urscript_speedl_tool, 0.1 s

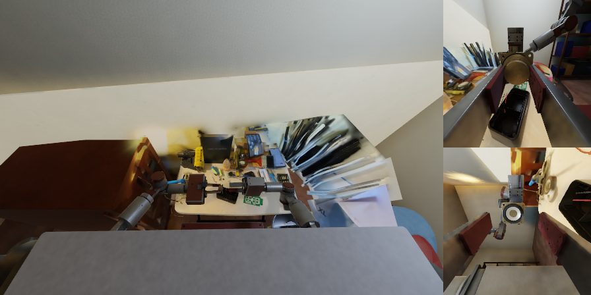R 49 754 313, -100 1 -1, 1 100 0, 62. L -20 754 309, 100 0 1, 1 0 -100, 27. Base. Camera 890, 0 79 61, 100 0 0

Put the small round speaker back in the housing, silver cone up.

speedl(in_tool([0.006, -0.007, 0.033, 0.02, 0.03, 0.00]), a=5) # right
rq_move(71) # right
speedl(in_tool([0.000, 0.000, 0.000, 0.00, 0.00, 0.00]), a=5) # left
rq_move(192) # left
set_base([0.000, 0.000, 0.00])
